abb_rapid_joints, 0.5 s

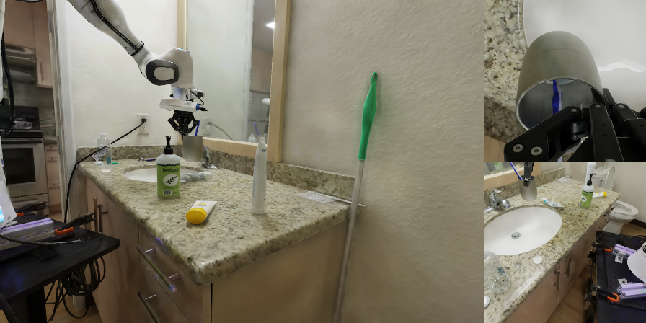R joints -36 9 13 -121 20 139 -58, 577 -204 155, 26 17 -95, -34 94 7, 6. Camera -282 -843 221, 91 39 -15, 40 -92 4
MoveAbsJ [-36.0,9.4,12.9,-120.8,20.1,138.7,-58.3], vmax, fine, tool0;
g_MoveTo 6.0;

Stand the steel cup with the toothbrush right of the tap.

MoveAbsJ [-41.0,28.1,9.4,-95.1,17.4,127.8,-66.3], vmax, fine, tool0;
g_MoveTo 0.0;
